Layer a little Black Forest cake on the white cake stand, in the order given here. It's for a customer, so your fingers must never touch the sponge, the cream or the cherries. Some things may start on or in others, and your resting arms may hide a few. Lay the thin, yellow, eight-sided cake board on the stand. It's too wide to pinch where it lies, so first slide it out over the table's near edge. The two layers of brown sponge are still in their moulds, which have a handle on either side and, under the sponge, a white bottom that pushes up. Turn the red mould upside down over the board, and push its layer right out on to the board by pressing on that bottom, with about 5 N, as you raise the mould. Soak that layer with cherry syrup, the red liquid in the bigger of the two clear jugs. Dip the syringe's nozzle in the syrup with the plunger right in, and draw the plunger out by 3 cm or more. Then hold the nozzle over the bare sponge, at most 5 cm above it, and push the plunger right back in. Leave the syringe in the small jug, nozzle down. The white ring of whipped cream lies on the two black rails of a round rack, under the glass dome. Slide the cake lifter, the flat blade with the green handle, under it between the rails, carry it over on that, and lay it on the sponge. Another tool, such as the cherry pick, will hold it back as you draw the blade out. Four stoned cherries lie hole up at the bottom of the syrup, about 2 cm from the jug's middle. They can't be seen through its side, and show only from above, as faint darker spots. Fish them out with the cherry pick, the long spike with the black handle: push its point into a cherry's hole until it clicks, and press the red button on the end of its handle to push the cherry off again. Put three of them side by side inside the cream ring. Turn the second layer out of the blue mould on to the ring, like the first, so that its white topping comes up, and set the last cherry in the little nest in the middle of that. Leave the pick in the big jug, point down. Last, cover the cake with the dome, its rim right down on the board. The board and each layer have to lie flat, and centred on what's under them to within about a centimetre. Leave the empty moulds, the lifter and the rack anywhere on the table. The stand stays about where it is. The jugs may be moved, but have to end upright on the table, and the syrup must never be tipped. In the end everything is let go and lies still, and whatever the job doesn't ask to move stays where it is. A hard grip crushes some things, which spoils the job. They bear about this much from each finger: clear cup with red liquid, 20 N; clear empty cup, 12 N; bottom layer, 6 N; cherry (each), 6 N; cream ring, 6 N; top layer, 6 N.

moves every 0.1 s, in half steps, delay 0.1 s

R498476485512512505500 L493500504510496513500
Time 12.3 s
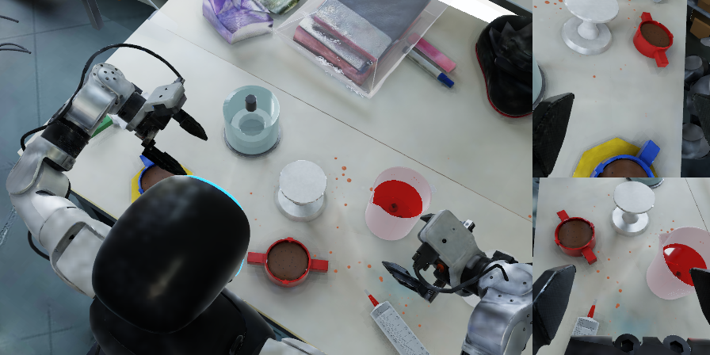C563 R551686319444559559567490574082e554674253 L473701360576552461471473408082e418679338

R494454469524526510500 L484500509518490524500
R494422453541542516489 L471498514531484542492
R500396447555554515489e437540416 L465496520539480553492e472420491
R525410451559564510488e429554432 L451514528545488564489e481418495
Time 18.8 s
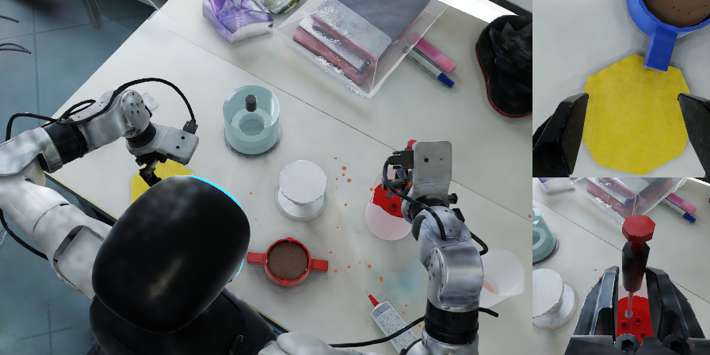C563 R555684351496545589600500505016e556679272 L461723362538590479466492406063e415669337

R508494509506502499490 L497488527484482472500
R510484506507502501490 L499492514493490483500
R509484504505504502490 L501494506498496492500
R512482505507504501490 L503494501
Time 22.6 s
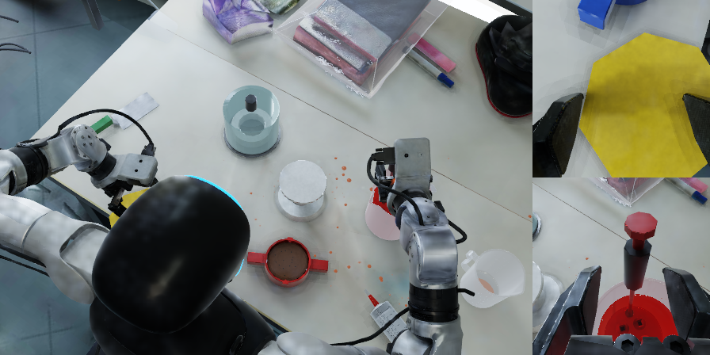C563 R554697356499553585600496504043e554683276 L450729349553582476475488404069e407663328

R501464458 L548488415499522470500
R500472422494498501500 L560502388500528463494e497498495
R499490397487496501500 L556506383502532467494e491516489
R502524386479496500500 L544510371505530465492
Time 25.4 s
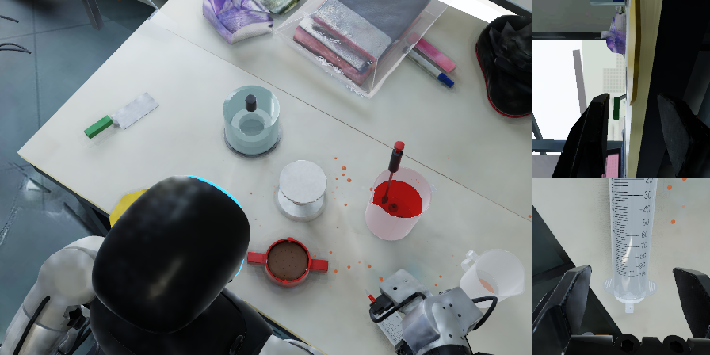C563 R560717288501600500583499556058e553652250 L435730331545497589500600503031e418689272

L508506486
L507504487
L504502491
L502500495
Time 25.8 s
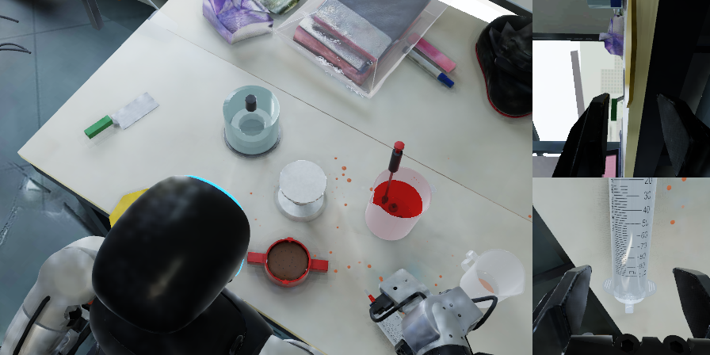C563 R560717288501600500583499556058e553653250 L436731330546498589501600501031e418688272

hold
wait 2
R498520501496498498500 L512500514
R496540500492498493500 L525500527
R500552496488500491496 L526500538
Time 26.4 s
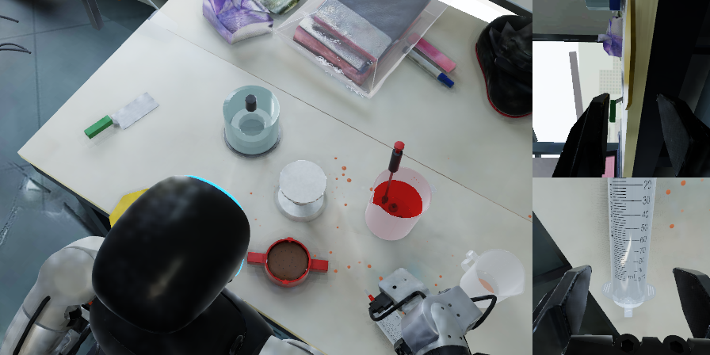C563 R559719291501600501582498557058e554657251 L438731330547500588500600500031e418689272

R503552485486502492500 L523498540
R504548482491502496500 L511498528502498499469
R505542488 L504498516502498499469
R506524494 L500498509502498499483
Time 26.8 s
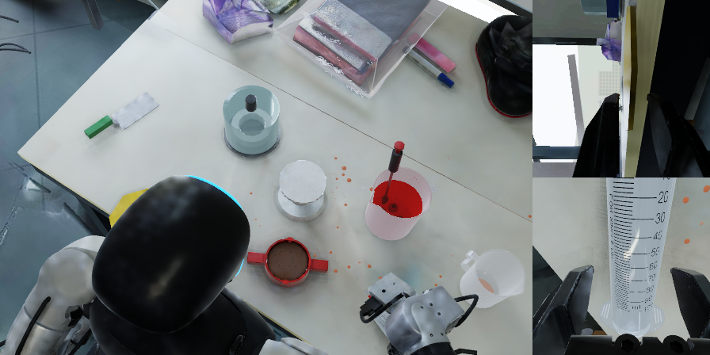C563 R559728289504600495583499556055e555665253 L441731335547499588500600501004e419690272

R502510496 L499498507
R502502496499500498460 L499498507
R501502497499500498460 L499498507
R502500499499500498460 L498498505
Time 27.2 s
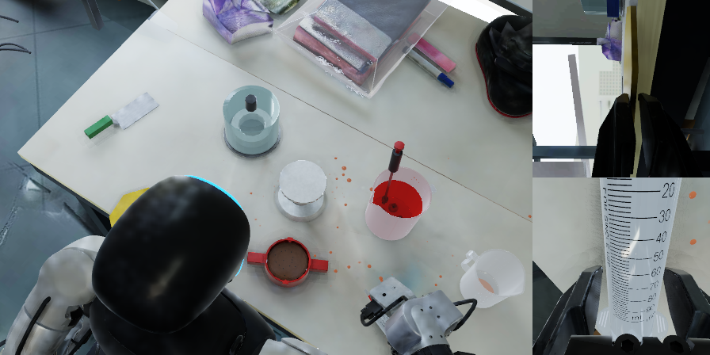C563 R559729288504600495583500556039e555666253 L441731335547499588500600501004e419690272

R500500500500498500463
R499500498500498500463
R499500498500500500463
L497474499
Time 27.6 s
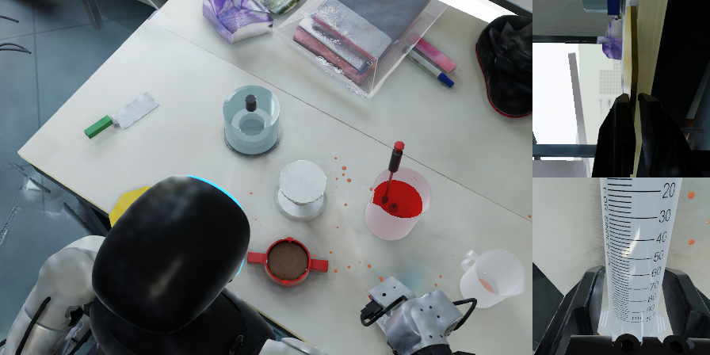C563 R560729289504600495582499557038e555666253 L441731335546499589500600501004e418689272

L494448497
L504410502504516495497
L517388509509532492497
R498478501500494500490 L545378518515552487497
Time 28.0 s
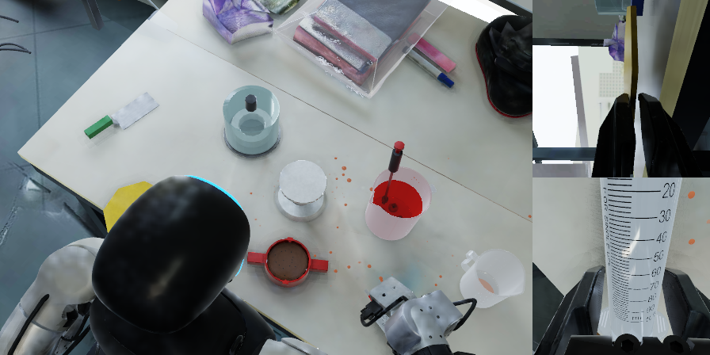C563 R560729288505600495583499556038e555666253 L441722335551499586501600501004e415683271

R498456501498488501490 L560382521518564483497
R496462509500464500490 L581402530515564487497
R494482517501444502490 L592418533512558493497
R496496521501430502490 L605434539510552497497
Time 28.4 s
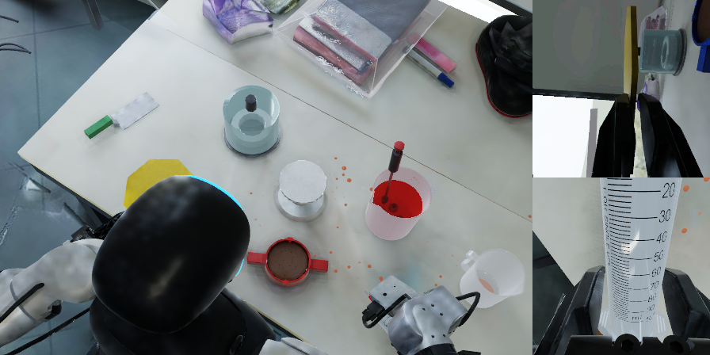C563 R560724288506600495576499565038e555661252 L452703339579488560509599508004e405676282

R498500517500426500490 L610446541507548501497
R500500516500426500490 L610454541504546502497
R499500514498428501490 L610458541502544503497
R497500515498428501490 L610476541498546505497
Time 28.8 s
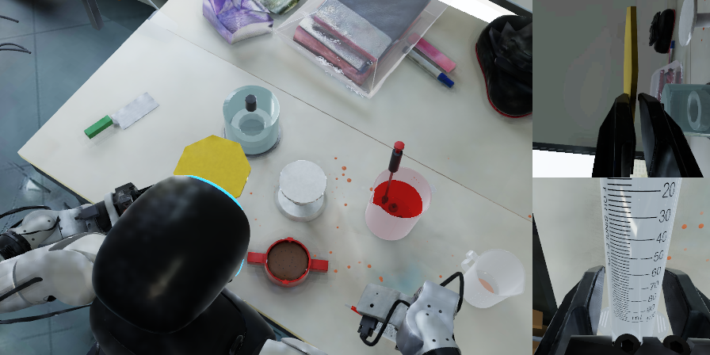C563 R559723292507600499541499591038e554657251 L473694346594486532511599511004e403680301

R499500514497428499490 L610496544497546506497
R502496515499426498490 L601536544491546512497
R502498515499426498490 L593566539488544516497
R501500513499426498490 L581584534486540520497
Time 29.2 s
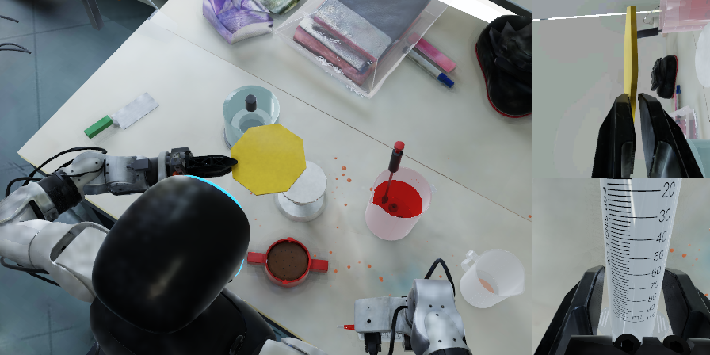C563 R558723294506600501500499600038e554657252 L493692353599488502512599509004e413686326

R499500514499428498490 L574592529489538520497
R499500514500428500490 L550578523492530518497
R499500514500428500490 L533560518494522515497
R502502512499428498490 L511530515498510508497
